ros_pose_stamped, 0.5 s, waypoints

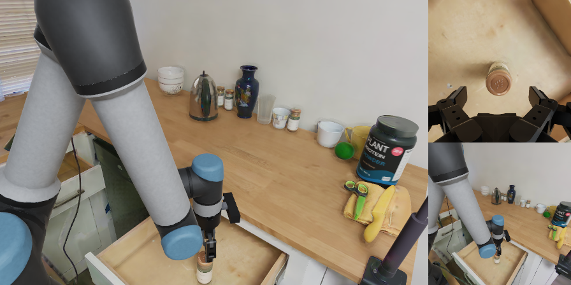R 408 -113 -42, 0 0 -100, -65 -76 0, 85. Camera -13 -442 630, 69 51 -51, 61 -79 3
pose: {position: {x: 0.4078, y: -0.1126, z: -0.0424}, orientation: {x: 0.938, y: -0.348, z: 0.000, w: 0.001}}
gripper: {position: 0.0849}

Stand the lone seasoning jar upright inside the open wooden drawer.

pose: {position: {x: 0.4064, y: -0.1113, z: 0.0067}, orientation: {x: 0.938, y: -0.348, z: 0.000, w: 0.001}}
gripper: {position: 0.0850}
